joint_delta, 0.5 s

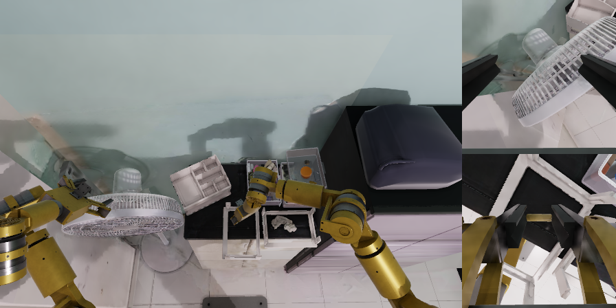R joints -152 -110 136 -55 140 65 40, 422 -8 81, 13 8 -99, 51 -86 0, 31. L joints -34 46 -40 -115 -111 135 -52, 400 458 439, 53 -1 -84, -51 -80 -32, 91. Camera 57 56 1273, 50 -2 -87, -1 -100 1

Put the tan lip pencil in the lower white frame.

R492496510494494494474496
